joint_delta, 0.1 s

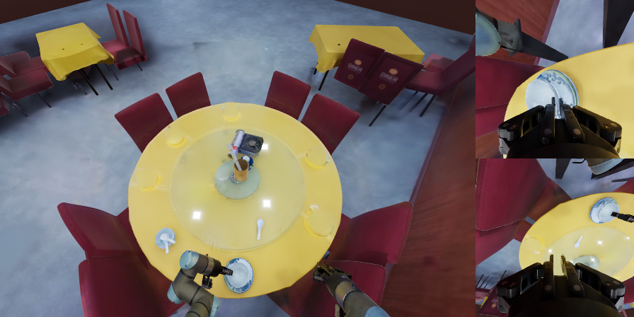R joints 45 -128 111 -95 -71 -41, 369 -303 407, 46 1 -89, -1 100 0, 19. L joints 64 -88 142 -156 -125 -19, 336 66 76, -10 -57 -81, 15 80 -58, 11. Camera 312 24 1224, 55 3 -83, 5 -100 0

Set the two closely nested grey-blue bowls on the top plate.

R500500500500500500501 L500502502496500500489
